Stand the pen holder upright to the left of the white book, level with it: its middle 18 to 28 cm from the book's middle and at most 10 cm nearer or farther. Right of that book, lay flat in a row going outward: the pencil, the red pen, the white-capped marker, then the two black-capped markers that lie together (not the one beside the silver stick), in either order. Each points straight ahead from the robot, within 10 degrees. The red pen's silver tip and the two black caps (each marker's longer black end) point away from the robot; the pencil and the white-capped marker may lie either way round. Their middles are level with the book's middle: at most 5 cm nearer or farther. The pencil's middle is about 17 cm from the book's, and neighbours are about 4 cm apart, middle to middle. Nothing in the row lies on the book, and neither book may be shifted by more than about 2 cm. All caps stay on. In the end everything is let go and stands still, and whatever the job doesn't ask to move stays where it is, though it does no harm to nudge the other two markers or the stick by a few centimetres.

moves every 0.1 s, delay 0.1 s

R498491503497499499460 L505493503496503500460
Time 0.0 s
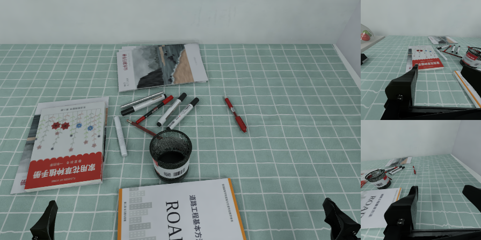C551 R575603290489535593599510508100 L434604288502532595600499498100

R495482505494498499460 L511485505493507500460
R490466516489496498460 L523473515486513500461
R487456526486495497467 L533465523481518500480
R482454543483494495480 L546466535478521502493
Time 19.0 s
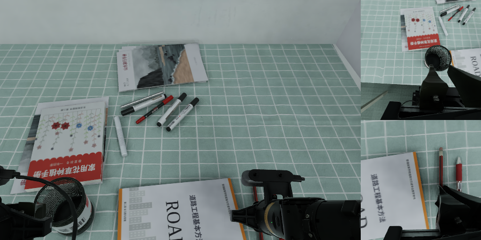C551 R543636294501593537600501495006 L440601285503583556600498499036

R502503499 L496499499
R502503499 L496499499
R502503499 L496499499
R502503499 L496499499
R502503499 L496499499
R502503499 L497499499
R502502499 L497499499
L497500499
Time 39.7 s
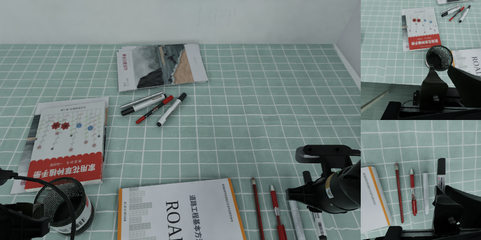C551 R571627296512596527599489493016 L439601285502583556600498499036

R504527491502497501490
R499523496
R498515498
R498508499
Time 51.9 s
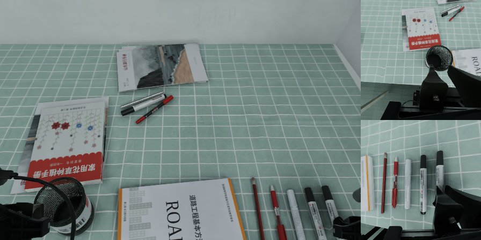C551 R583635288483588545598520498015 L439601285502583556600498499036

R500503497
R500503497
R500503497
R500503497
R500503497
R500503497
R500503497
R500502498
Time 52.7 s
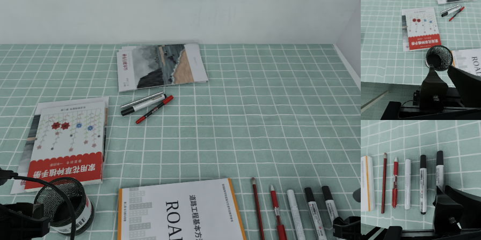C551 R583635288483588545598520498015 L439601285502583556600498499036

R500502498
R500502498
R500502498
R500502498
R500502498
R500502498
R500502498
R500501498500501500516
R500501498500501500515
R500502498499501500511
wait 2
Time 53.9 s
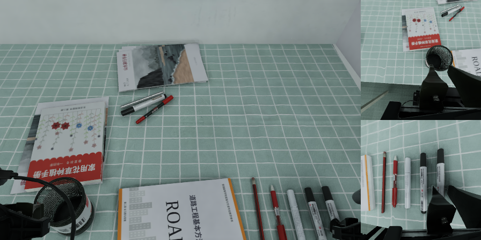C551 R583636287483588544598520497028 L439601285502583556600498499036

hold
R500492500
R500485501
R500472501
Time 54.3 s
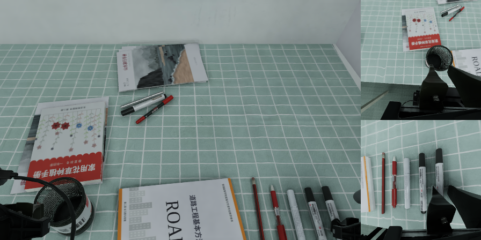C551 R583635287484589543598520494028 L439601285502583556600498499036

R499463501
R499463500
R499468498
R500480498
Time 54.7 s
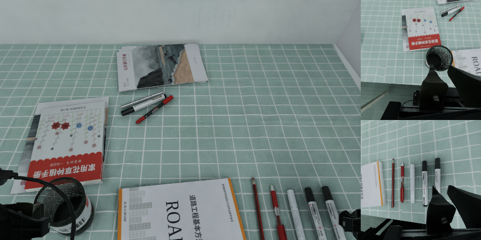C551 R583625288483588544598521496028 L439601285502583556600498499036

R501489499
R501495500
R501496501
R501496501
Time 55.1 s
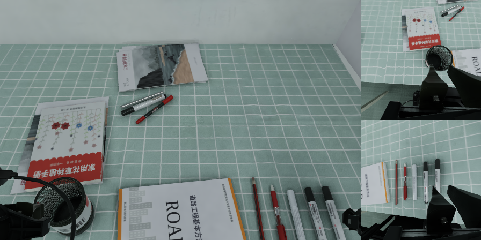C551 R583622287483589543598521496028 L439601285502583556600498499036

R501496501
R501496501
R501496501
R501496501
R501496501
R501497501
hold
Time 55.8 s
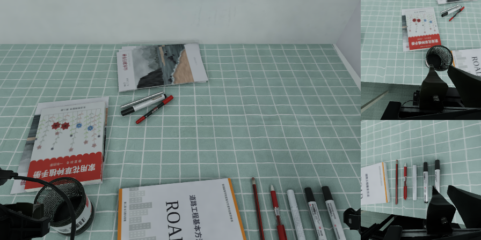C551 R583621287483589543598521496028 L439601285502583556600498499036

hold
hold
hold
hold
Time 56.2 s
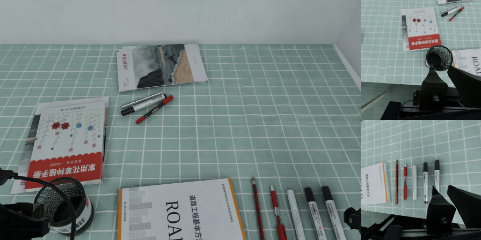C551 R583621287483589543598521496028 L439601285502583556600498499036

hold
hold
hold
hold
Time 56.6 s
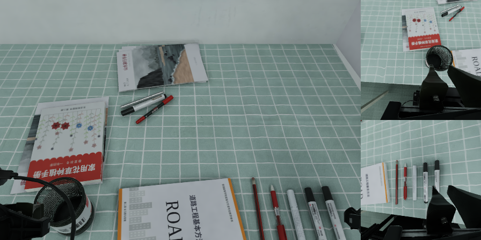C551 R583621287483589543598520496028 L439601285502583556600498499036

hold
hold
hold
hold
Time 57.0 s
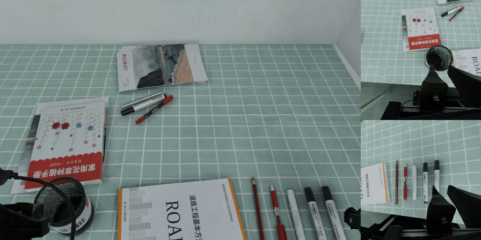C551 R583621287483589543598520496028 L439601285502583556600498499036

done
